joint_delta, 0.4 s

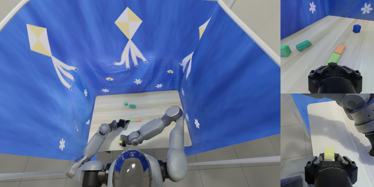R joints 12 77 -91 117 96 -29 34, 235 144 60, 9 49 -87, 98 -20 -1, 31. L joints 68 -52 -5 -98 -14 20 35, 446 57 21, 42 -71 -56, -87 -50 -1, 0. Camera 23 -25 1328, 49 -3 -87, -5 -100 0

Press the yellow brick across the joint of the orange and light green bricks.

R650380432487378524238469 L501500503503502505500500
